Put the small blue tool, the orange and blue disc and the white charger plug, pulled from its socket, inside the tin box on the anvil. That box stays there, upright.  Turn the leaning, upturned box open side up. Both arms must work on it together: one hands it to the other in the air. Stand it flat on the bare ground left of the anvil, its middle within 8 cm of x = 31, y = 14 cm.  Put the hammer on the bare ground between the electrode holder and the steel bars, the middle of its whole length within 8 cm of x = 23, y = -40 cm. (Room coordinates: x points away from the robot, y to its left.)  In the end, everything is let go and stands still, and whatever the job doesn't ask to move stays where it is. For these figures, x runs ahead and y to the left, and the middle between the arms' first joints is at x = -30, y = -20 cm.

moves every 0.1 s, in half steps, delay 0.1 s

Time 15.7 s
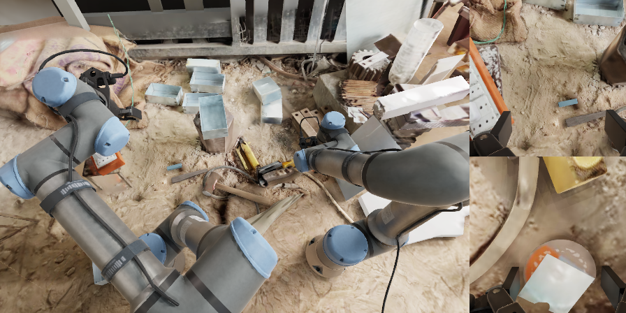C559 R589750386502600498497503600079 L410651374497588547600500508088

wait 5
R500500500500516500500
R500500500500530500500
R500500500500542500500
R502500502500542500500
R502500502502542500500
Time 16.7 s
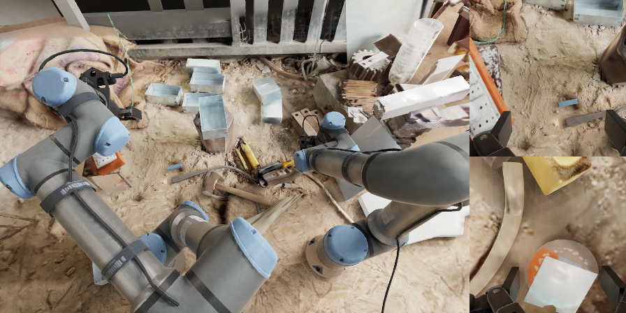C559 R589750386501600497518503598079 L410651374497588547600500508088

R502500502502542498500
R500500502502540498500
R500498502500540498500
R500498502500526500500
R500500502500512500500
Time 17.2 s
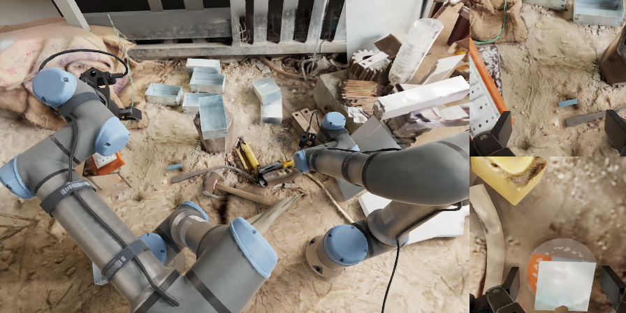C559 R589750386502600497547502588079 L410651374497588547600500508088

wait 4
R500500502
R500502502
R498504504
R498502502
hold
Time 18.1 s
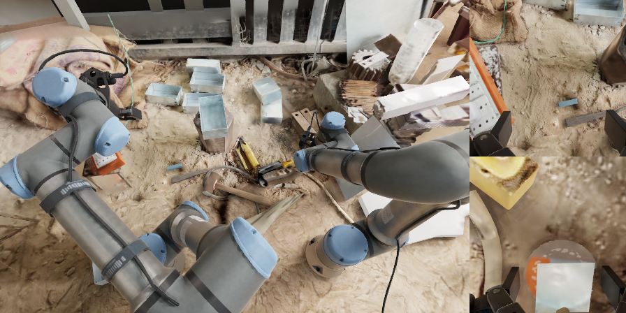C559 R589751386502600497547502588079 L410651374497588547600500508088

hold
hold
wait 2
R500500500500500500486
R500500500500500500486
R500500500500500500486
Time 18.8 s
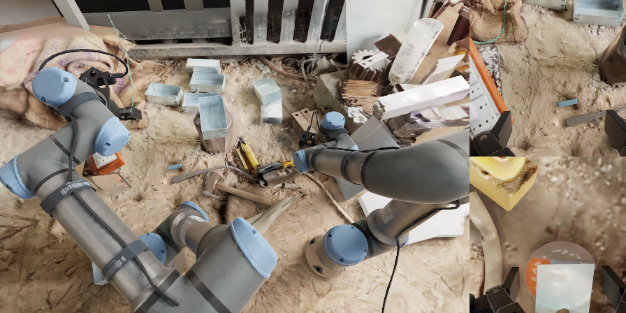C559 R589751386502600497547502588071 L410651374497588547600500508088

R500500500500500500494
R500500500500500500494
R500500500500500500494
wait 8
R506498496500500494490
R510494493499500490490
R511494491499500490490
R506496492498500494490
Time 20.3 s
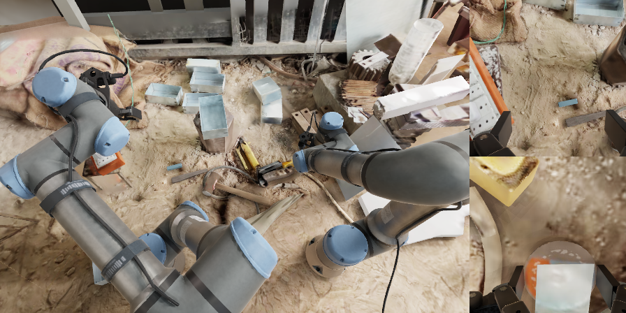C559 R590750385505600497547500588071 L410651374497588547600500508088

R504498496
R506498494498500496490
R506498494
R506498494
R504498498498500498490
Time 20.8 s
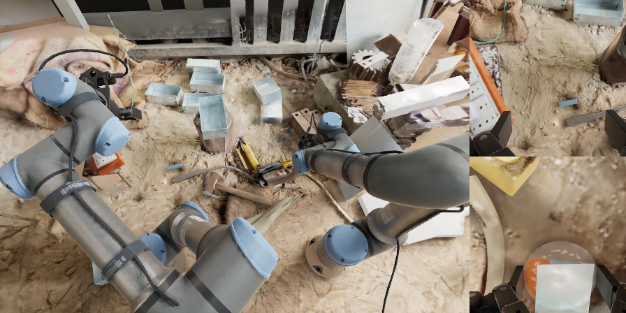C559 R591750384509600496547500588071 L410651374497588547600500508088

R504500496
R502498498
R502500496498500496490
R502500496
R502500498
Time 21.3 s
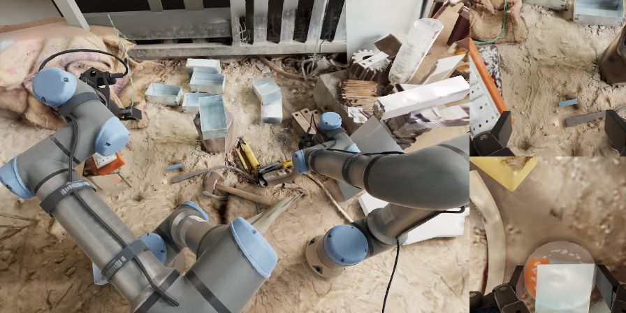C559 R592749383511599494547500588071 L410651374497588547600500508088

R500498502498500498490
R500496502498500496490
hold
R500500500498500496490
R500498500498500496490
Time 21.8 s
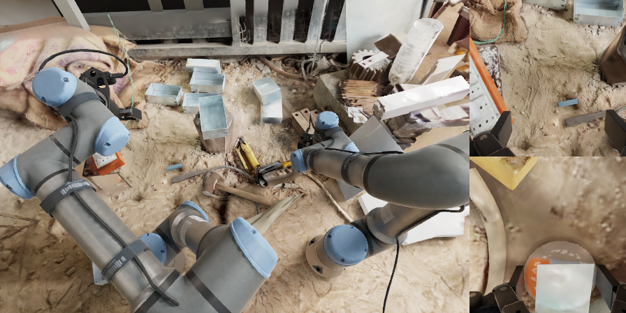C559 R592749383513599493547500588071 L410651374497588547600500508088

hold
R500500500498500496490
R500498502498500496490
R500498502498500494490
R500498500498500494490
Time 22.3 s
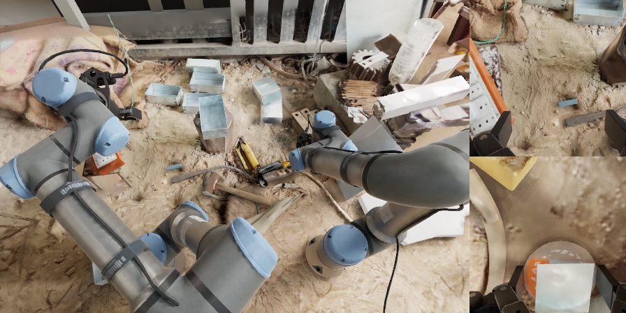C559 R592748383517598492547499588071 L410651374497588547600500508088

R500500500496500494490
R500500500496500494490
R500498500496500494490
hold
hold
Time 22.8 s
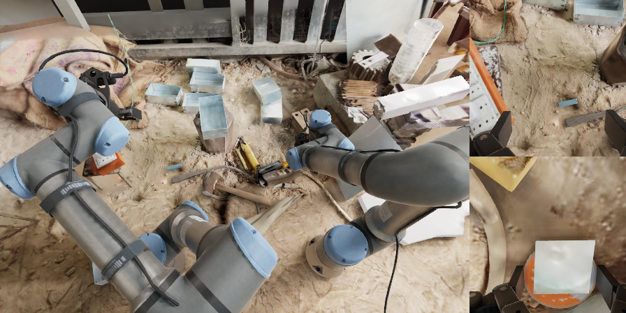C559 R592748383521597490547499588071 L410651374497588547600500508088

hold
hold
hold
hold
hold
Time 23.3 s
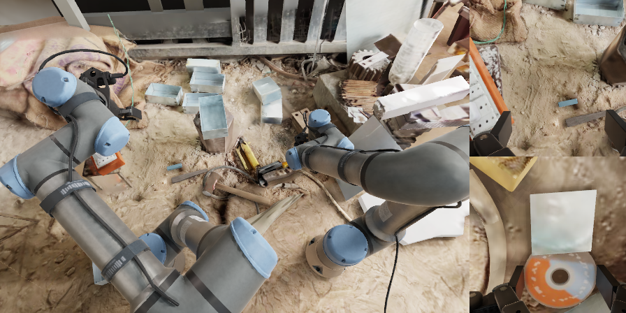C559 R592748383522597490547499588071 L410651374497588547600500508088

R506500496
R514500493
R521500489
R523500487
R521498487
R521496487
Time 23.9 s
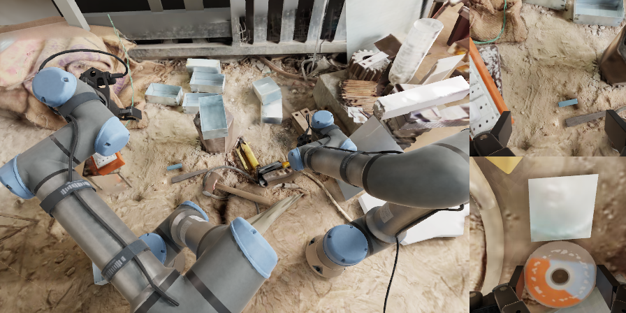C559 R596748381522597489547499588071 L410651374497588547600500508088

R512476493504500508490
R506458494507500514490
R492428498507500516490
R482412497505500514490
R480398501503490510490
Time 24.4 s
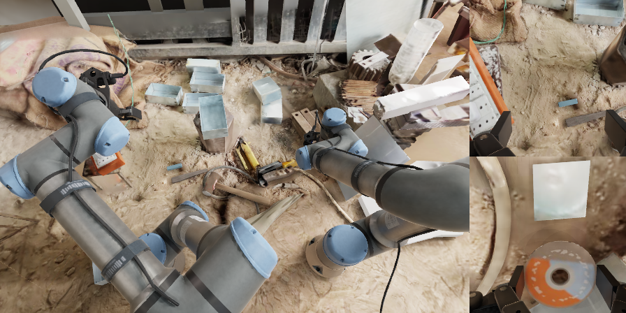C559 R596737380513599493547500588071 L410651374497588547600500508088

R486398499503482510490
R494398500504472506490
R498396500502470508490
R500434500502480504490
R500470500500492502490
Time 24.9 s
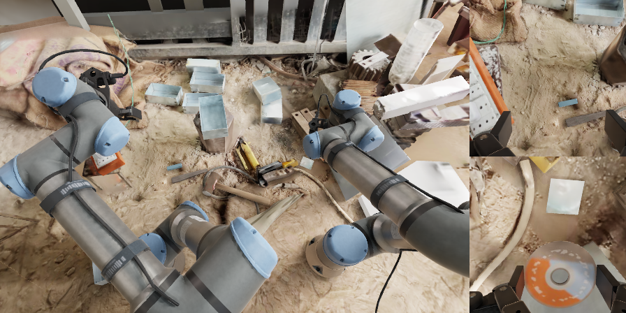C559 R594717380509600497533500595071 L410651374497588547600500508088

hold
hold
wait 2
R494496508
R470482530500494502490
R436466562500490502490
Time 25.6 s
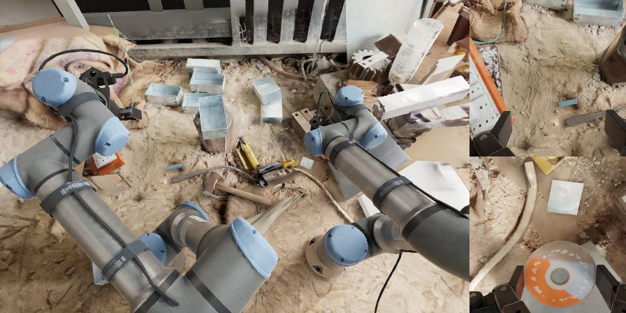C559 R593714382508600497531501595071 L410651374497588547600500508088

R396450590502484504490
R361440610502482504490
R326434620502478504490
R294432620500476504490
R269436608500474504490
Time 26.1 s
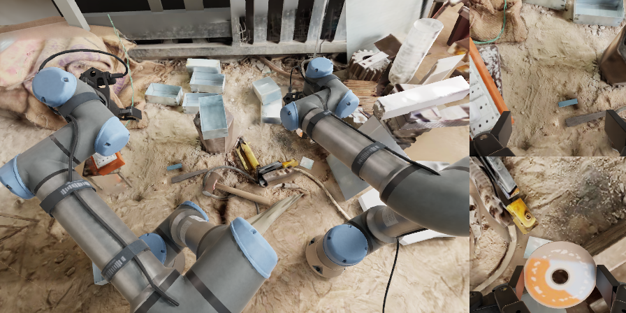C559 R560701406506600499516500599071 L410651374497588547600500508088

R250444593500472506490
R243454572500472506490
R245464548500474504490
R258472525500476504490
R281482507500478504490
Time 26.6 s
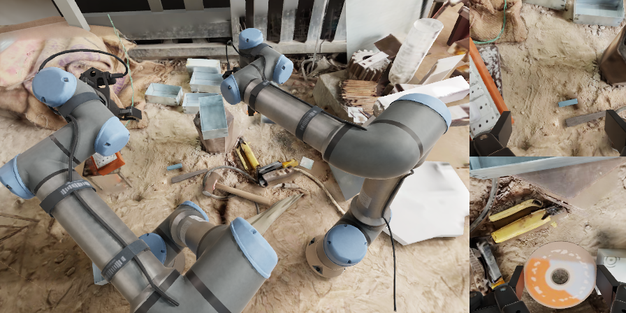C559 R509690421502600500497500600071 L410651374497588547600500508088

R316490495500480504490
R360496489500486502490
R414498491498492502490
R462500494
R492502498
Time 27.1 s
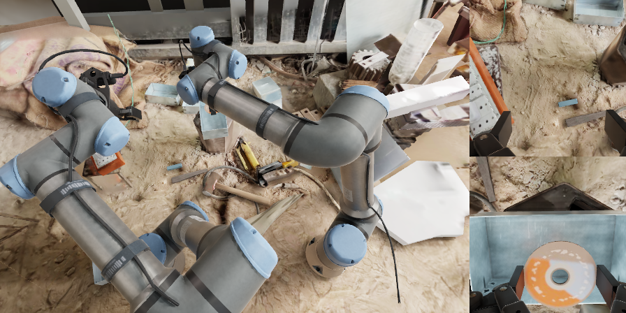C559 R475688420500600499485501599071 L410651374497588547600500508088

hold
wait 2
R500514500
R500526500
R500534500
R500536500
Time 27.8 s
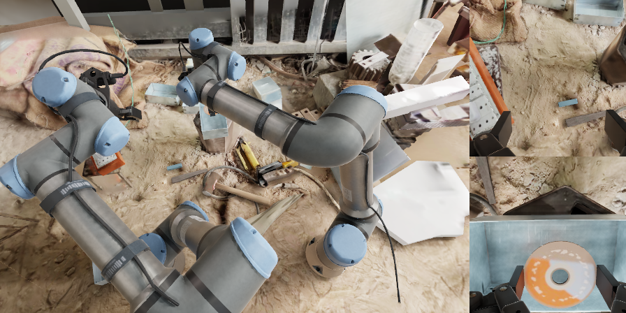C559 R475691420500600499485501599071 L410651374497588547600500508088

R500534500
R500532500
R500532500
R500532500
R500534500
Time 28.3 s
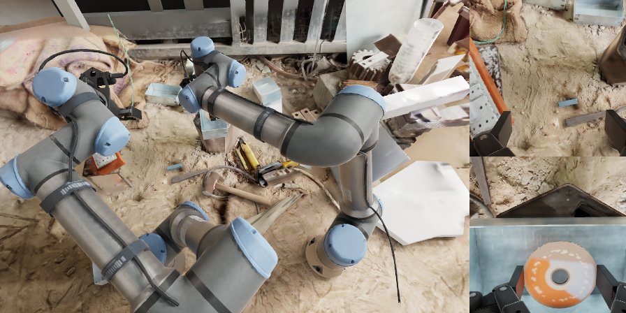C559 R475698420500600499485501599071 L410651374497588547600500508088

R500534500
R500536500
R500528500
R500522500
R500516500
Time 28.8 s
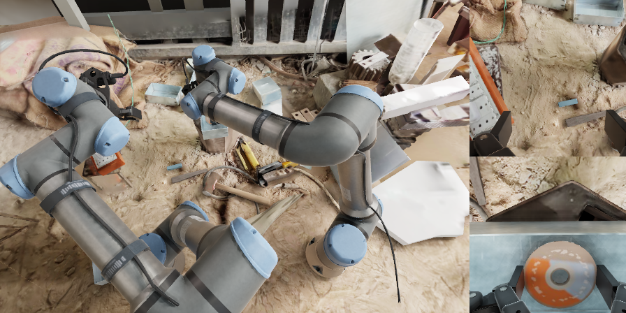C559 R475705420500600499485501599071 L410651374497588547600500508088

R500512500500500500514
R500506500500500500505
R502502500500500500505
R502502498
hold
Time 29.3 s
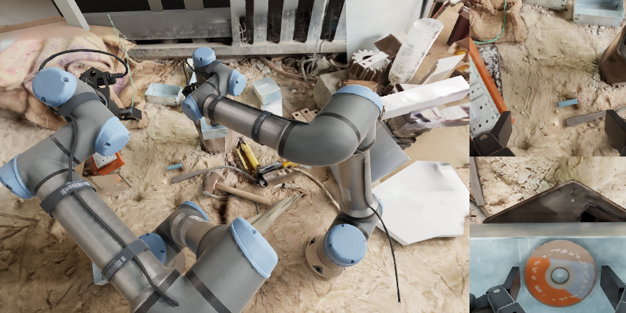C559 R475706420500600499485501599076 L410651374497588547600500508088

hold
hold
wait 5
R500458500
R500416500
R499390484502504500500
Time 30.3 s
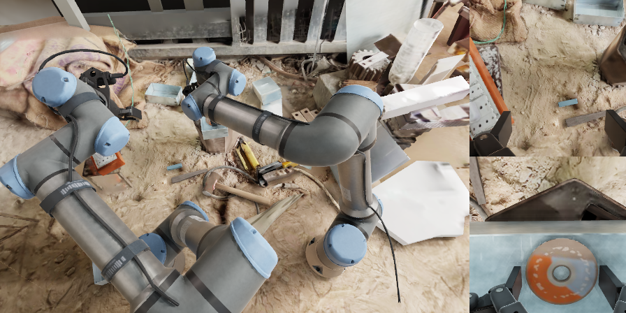C559 R475700420500600499485501599076 L410651374497588547600500508088

R502398466502510502500
R504414436502520502494
R507422422500524504494
R508430408500526504489
R510430410500526506494
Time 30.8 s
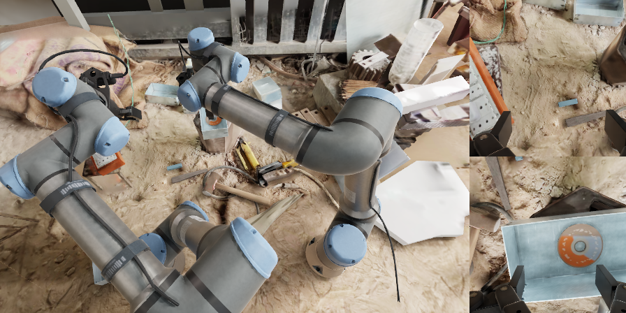C559 R476680407498600500498500600070 L410651374497588547600500508088

R508430408500528506488
R508430410500528506493
R508432408500526504488
R508430410500526504494
R506456442500518502495
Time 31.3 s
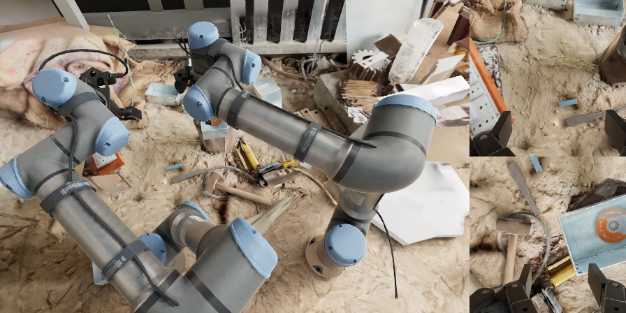C559 R477666388494600501518500598055 L410651374497588547600500508088

R503482476500508500500
hold
hold
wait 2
R496512500
R484542495500502500500
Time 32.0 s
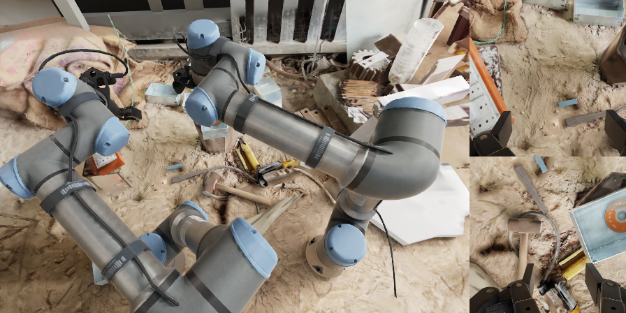C559 R478662383494600501523500597052 L410651374497588547600500508088

R473588488
R465632478500506502500
R468664468
R475684454500508502500
R489696445500506500500
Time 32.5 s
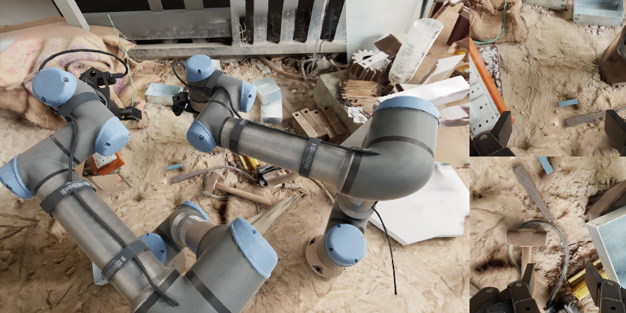C559 R472687379493600502526500597052 L410651374497588547600500508088

R508694436500508500500
R526682433500506500500
R538660434500506502500
R542632442500506502500
R539600454
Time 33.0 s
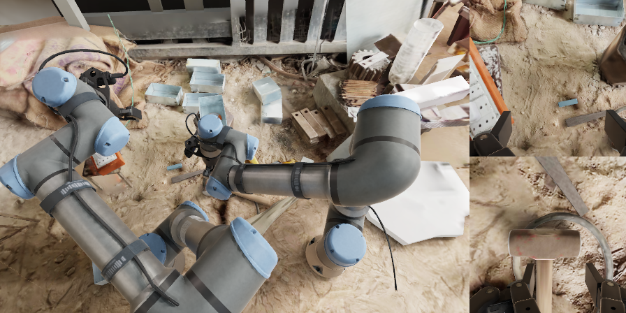C559 R476727364492600502530500595052 L410651374497588547600500508088

R528560472
R513526487
R502506496
hold
hold
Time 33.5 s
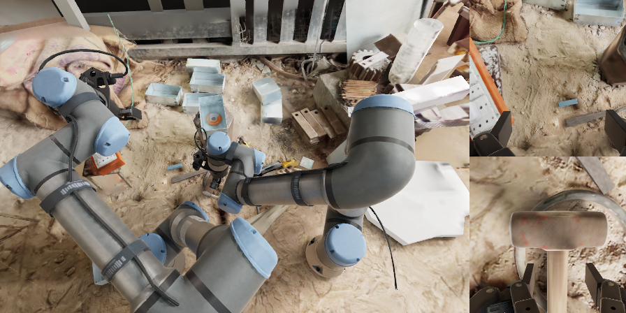C559 R480737359492600502532500595052 L410651374497588547600500508088

hold
R500512500500502500494
R500524500500502500494
R500534500500502500494
R500534500
R500534500500502500500
R502528500
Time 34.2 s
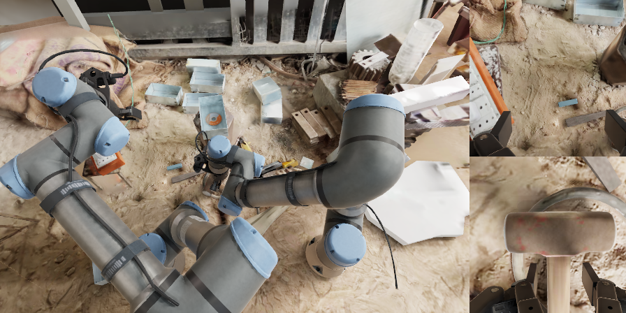C559 R480744359492600502533500594046 L410651374497588547600500508088

R502520500
R500514500
R500508500500500500460
R500504500500500500460
R500500500500500500460
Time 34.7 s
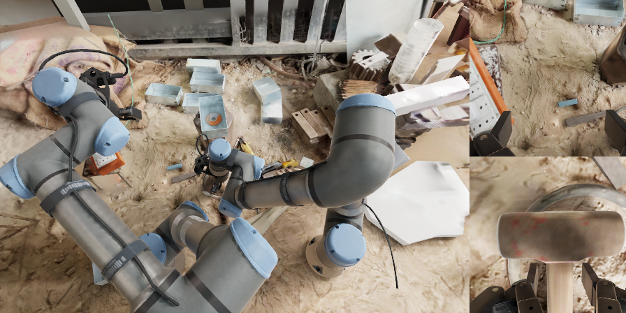C559 R480747359492600502533500594038 L410651374497588547600500508088

R500500500500500500471
R500500500500500500473
R500500500500500500473
R500500500500500500473
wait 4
R506456504500502500490
R514412507
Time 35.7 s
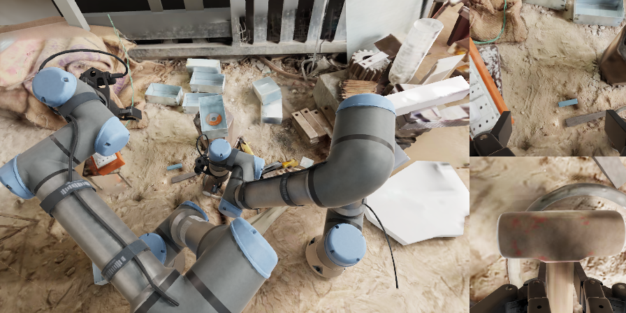C559 R481747359492600502533500594028 L410651374497588547600500508088

R539388524502508500490
R564402538502512500490
R583416549502516498490
R585418547502516498490
R583418547502516498490
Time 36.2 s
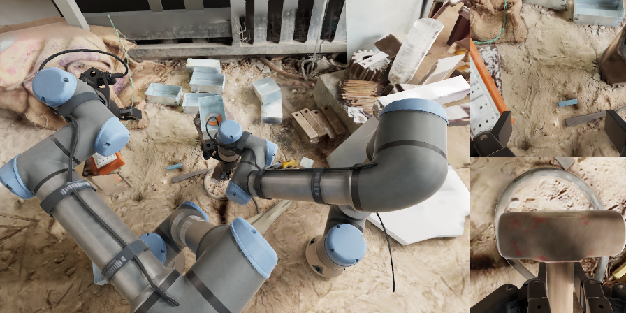C559 R493727366494600503541499591028 L410651374497588547600500508088

R585418549502516498490
R585418549502516500490
R585418549502516500490
R552446531502510500490
R521472515
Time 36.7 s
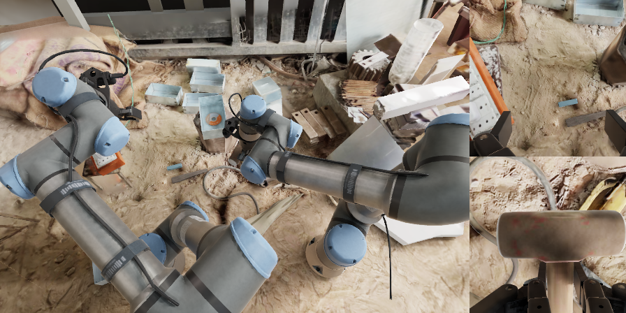C559 R514709377497600505552497585028 L410651374497588547600500508088

R498494500
R498494502
R498494502
R498494502
R498496502
R498496502
R497500516
R495514556
R497536612500502500490
R506562663500504500490
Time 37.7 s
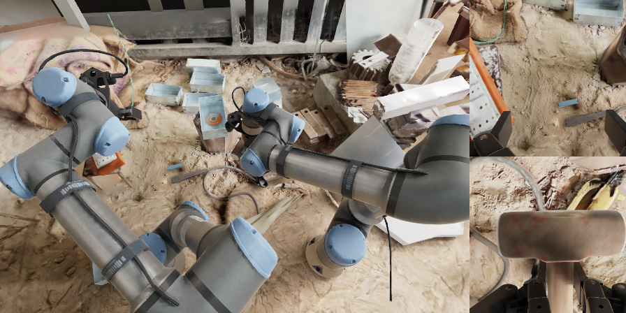C559 R513711385497600505552497585028 L410651374497588547600500508088

R526586694500506500490
R548604705
R564610690500506500490
R567600654
R552570599
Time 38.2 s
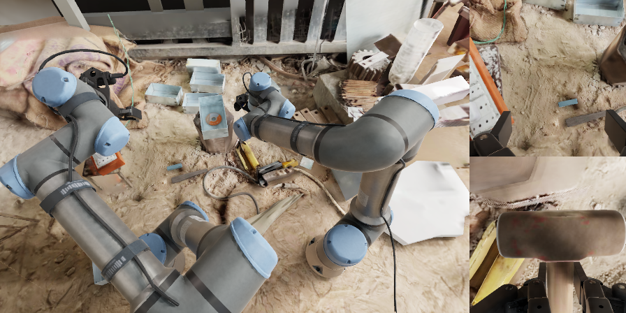C559 R523734427497600505556497583028 L410651374497588547600500508088

R525532546
R505506512
hold
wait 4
R500512500
R500524500
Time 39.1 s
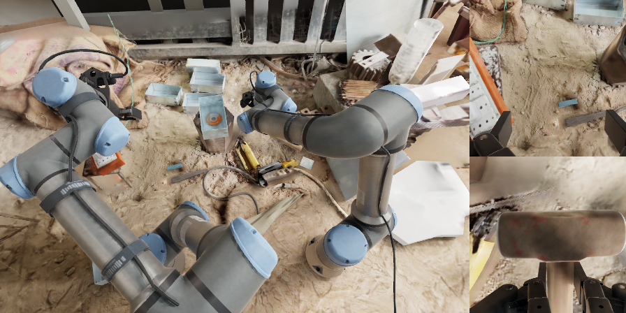C559 R526738433497600506556497583028 L410651374497588547600500508088

R500534500
R502536498
R502536498
R502530496
R502522498
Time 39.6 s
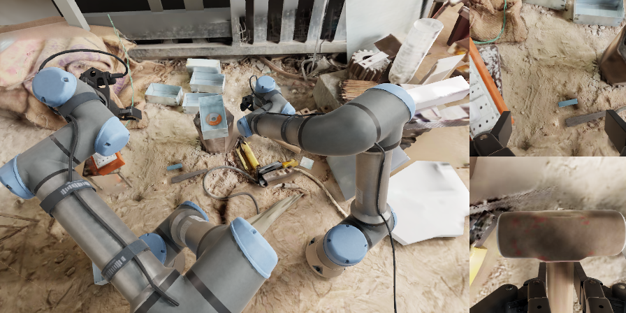C559 R526745433497600506556497583028 L410651374497588547600500508088

R502512498500500498529
R502506498500500498529
R502502498500500498529
R502504496500500500521
R502504496500500500509
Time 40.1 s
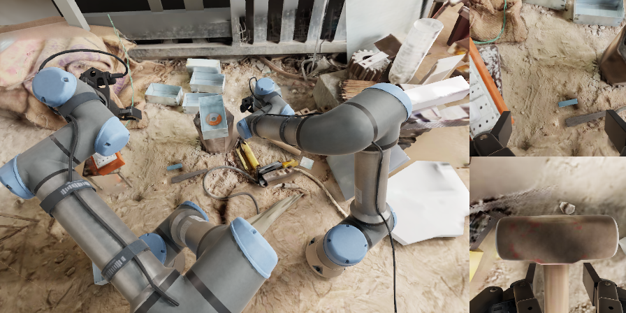C559 R526746433497600506556496583057 L410651374497588547600500508088

R502502496
R502502496
R502502496
R502502496
R502502496
R502502496
hold
R502466498
R504432500
R526414502506494496509
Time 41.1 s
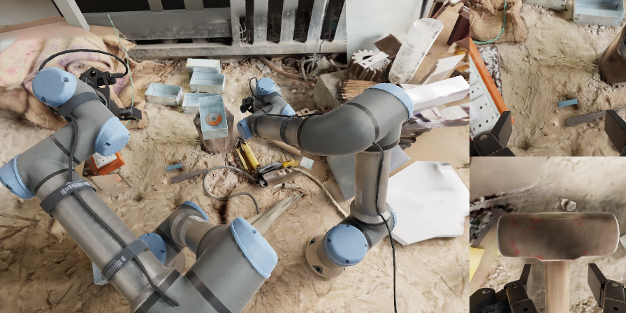C559 R527741433498600506556497583057 L410651374497588547600500508088

R548426501512486493509
R570436500519480491519
R574440501521480491511
R550464501514488495510
R522484501506496496500
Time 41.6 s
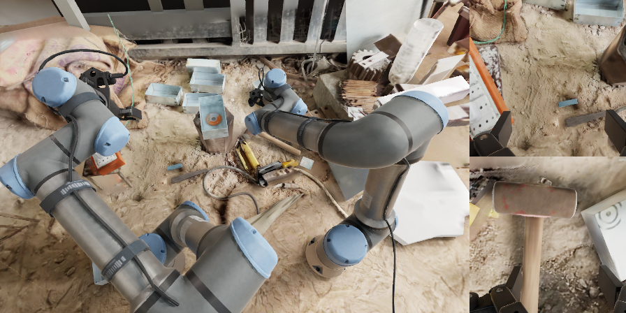C559 R538728433501599517546485588076 L410651374497588547600500508088

hold
hold
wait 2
L496502500500502502500
L486508501496506504500
L472516504492514507500
